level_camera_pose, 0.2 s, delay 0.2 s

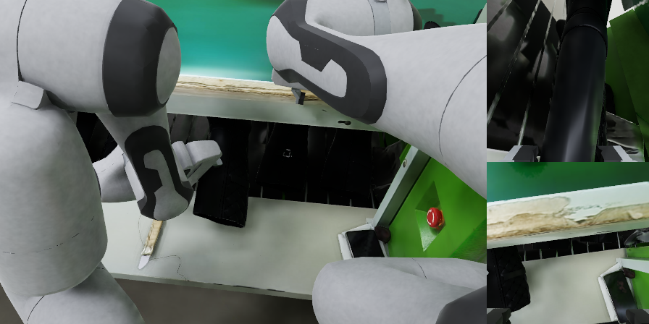R 157 465 534, 1 100 9, 97 1 -24, 76. L -65 719 581, 73 46 51, 54 -84 -2, 38. Camera 841, 1 77 64, 100 -2 0
R539616384501600509597501476076 L484680395573546551554416498038

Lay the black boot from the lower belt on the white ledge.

R541605387502600510598500479078 L484680395573546551554416498027
